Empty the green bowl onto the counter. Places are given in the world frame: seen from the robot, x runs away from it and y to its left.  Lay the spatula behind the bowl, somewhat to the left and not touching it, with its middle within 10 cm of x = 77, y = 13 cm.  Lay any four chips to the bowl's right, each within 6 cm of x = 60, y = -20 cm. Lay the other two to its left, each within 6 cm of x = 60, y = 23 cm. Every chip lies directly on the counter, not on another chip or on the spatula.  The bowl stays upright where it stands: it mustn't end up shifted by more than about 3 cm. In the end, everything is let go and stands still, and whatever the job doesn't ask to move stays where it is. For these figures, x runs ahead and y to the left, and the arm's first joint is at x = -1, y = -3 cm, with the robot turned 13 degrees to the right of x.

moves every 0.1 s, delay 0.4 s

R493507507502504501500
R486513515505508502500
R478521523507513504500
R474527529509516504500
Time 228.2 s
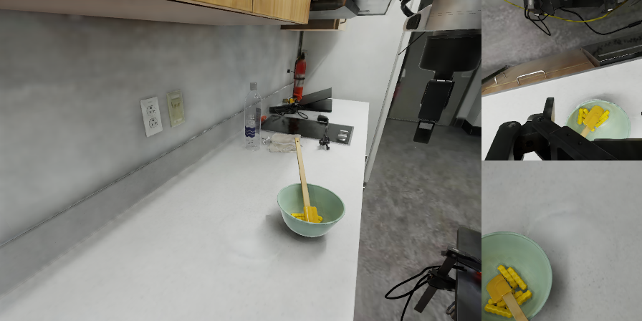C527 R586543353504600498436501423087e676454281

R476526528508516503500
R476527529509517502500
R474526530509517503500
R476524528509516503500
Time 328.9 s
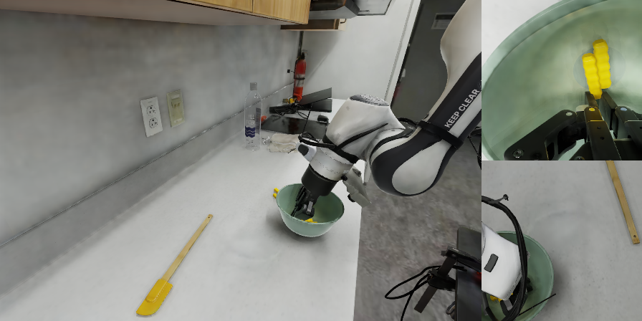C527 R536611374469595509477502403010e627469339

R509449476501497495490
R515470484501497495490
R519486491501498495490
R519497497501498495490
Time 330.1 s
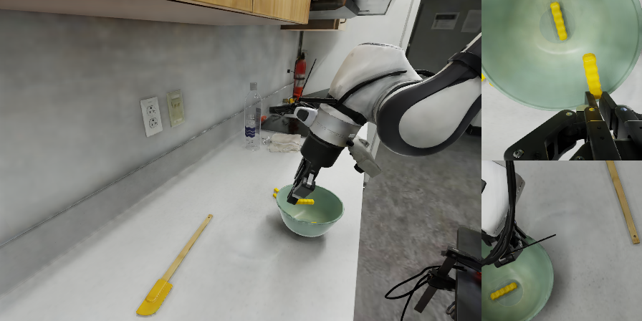C527 R532588365470595506477499403010e636458326

hold
hold
hold
hold
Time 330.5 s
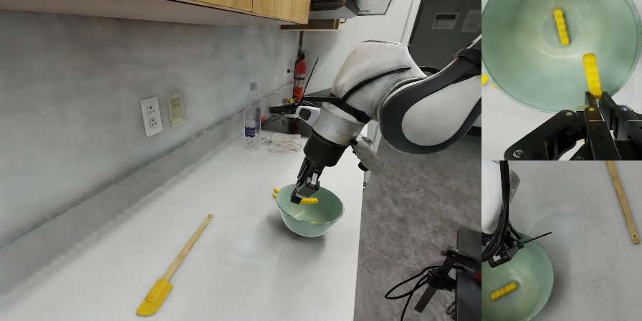C527 R533587364471596506478500402010e637457324

hold
hold
hold
hold
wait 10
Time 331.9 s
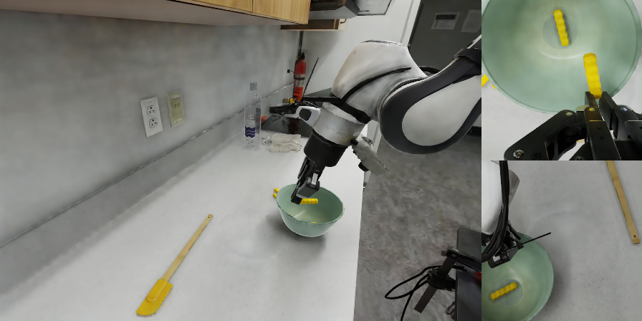C527 R534587364471596506478500402010e637457324

hold
hold
hold
hold
R492500488501499500491
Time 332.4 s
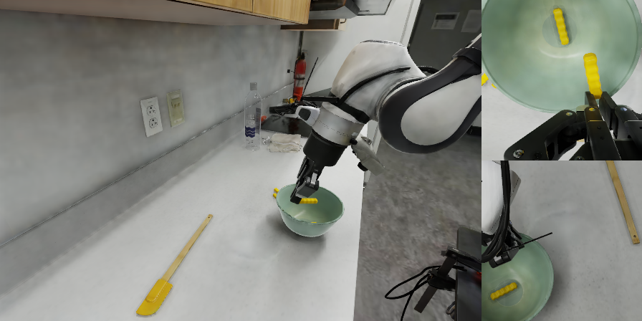C527 R533587364471596506478500402010e637457324

R484500476501497500491
R476500465501496500491
R472500460500496500491
R471501460500496500491
R479501473
R480503474501498499491
R479504473501498499491
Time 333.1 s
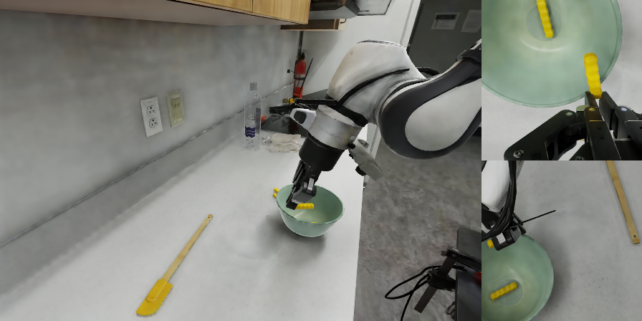C527 R529587357471595505483500402010e635458324

R475504467500497499491
R481504473
R480504473500498499491
R478506472501497499491
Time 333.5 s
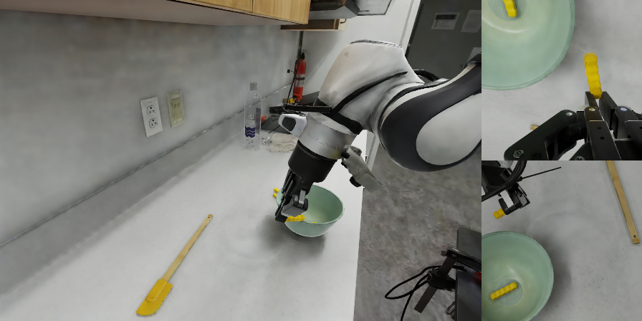C527 R521587347469595503488500401010e632459324

R475507467501496499491
R480506474501497498491
R479508473
R478509473501500499491
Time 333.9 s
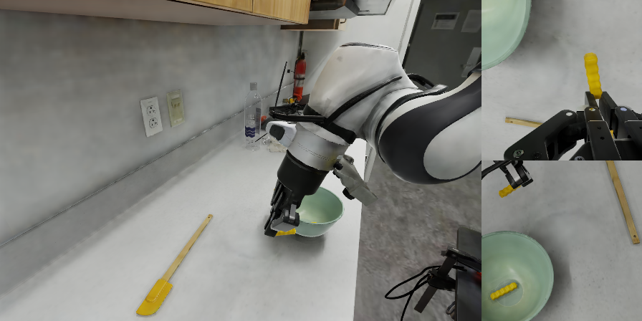C527 R515587337469595501494499400010e628460324

R474511468501500499491
R480510474
R479514474501500499491
R478517474501499499491
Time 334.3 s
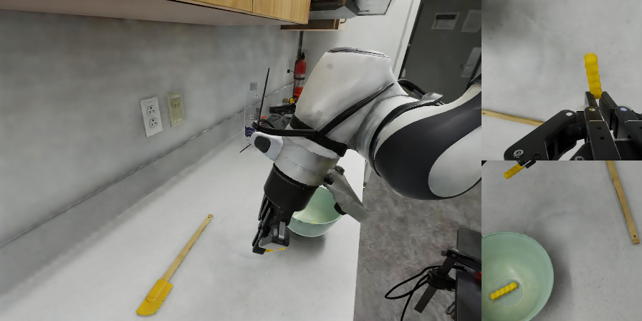C527 R508589328469595500499499400010e623463325

R476521471
R481518477
R481523478501499499491
R481526480
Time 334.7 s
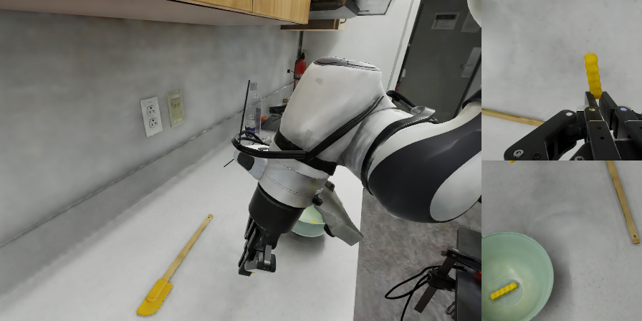C527 R502592319469595499502499400010e617466325

R481529481501499499491e471521494
R482527482501499499491
R484524484
R486520488501500501491
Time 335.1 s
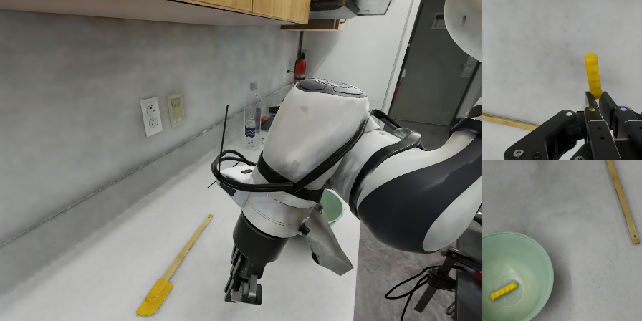C527 R497597310470595497505499400010e610471324

R489516491
R490514494501501502491
R491511494
R492509495
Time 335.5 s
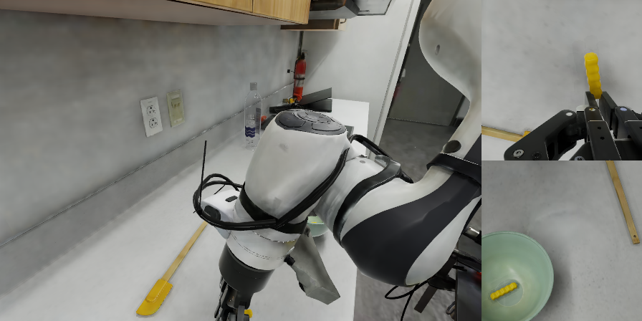C527 R493605305471596496508499400010e603476323

R494509496
R495509497
R496510498
R496507498
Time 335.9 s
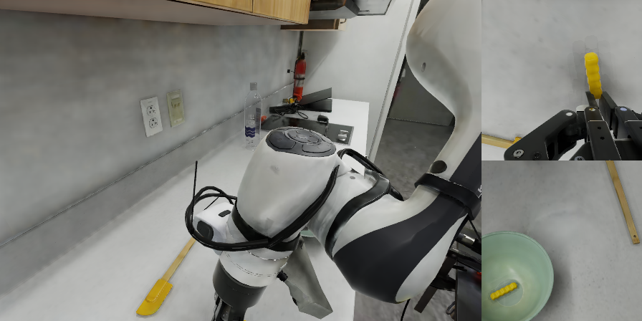C527 R491609303472596496510499400010e600479323

R496504498
R497502498
R497500498
R497500498
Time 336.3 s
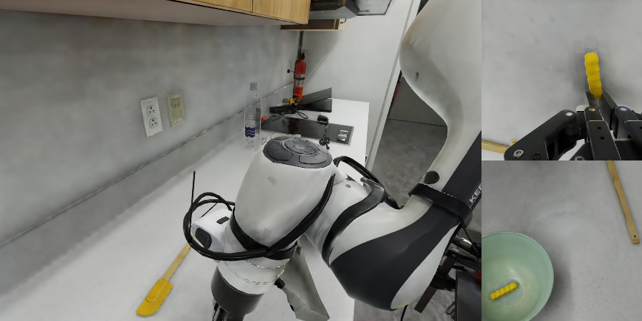C527 R491612303472596496510499400010e598481323

R498500498
hold
R500500500500500500514
R500500501500500500514
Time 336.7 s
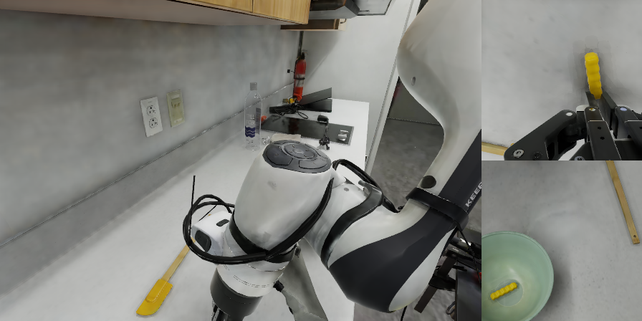C527 R490612303471596497509499400010e598481323

R500500501500499500514
R500500501500499500505
hold
hold
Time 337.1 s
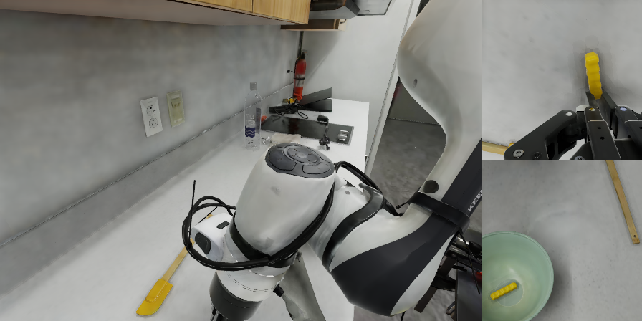C527 R490612302470595497508500400014e597481322

hold
hold
hold
hold
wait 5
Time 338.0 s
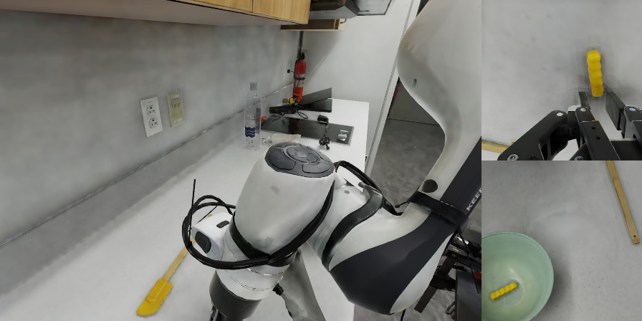C527 R490612302470595498508500400024e597481322

hold
hold
hold
R504487504
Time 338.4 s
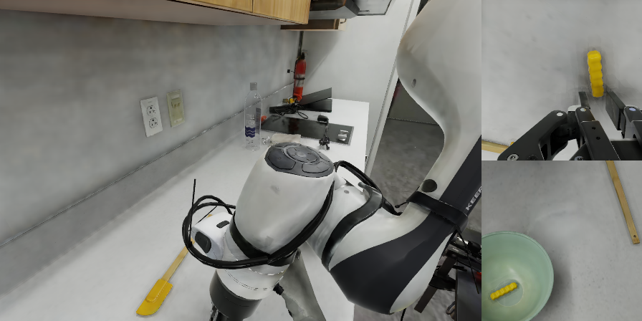C527 R490612302470595497509500400024e597481322

R508474509500501499500
R521462524501502497500
R536455539502502494500
R545457544502502493500
R549462542503502492500
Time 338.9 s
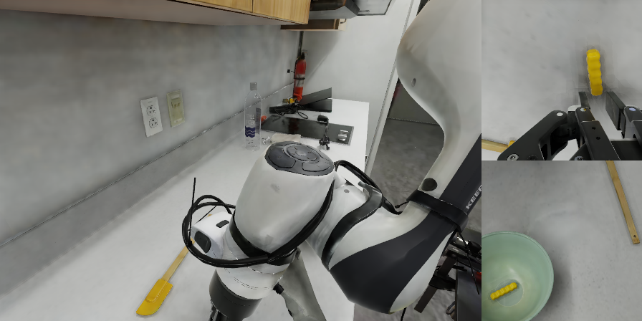C527 R489611302469595496510499400024e598481323

R549469537503502493500
R540479523502501494500
R540483522502501494500
R541485525502502493500
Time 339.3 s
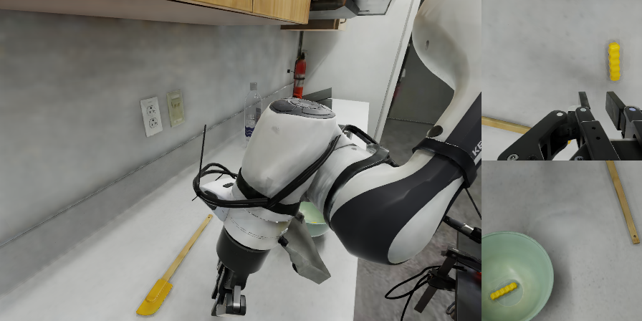C527 R493601312471596496508498400024e606475327

R543484531502502493500
R536486525502502494500
R537486527502502494500
R539487527502502494500
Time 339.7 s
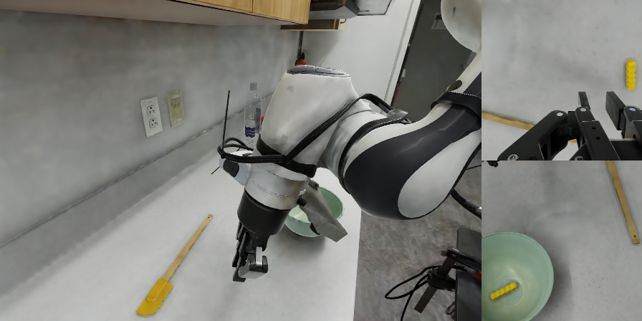C527 R501594321474597496508498400024e615469328

R542487531502502493500
R536489525502502494500
R537490526502502494500
R538491527502502494500
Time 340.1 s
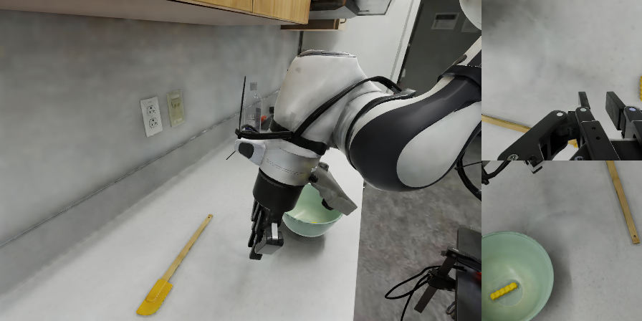C527 R509591330478597497506498400024e621465329

R542490531502502493500
R536491524502502494500
R536492525502502494500
R537493526501502494500
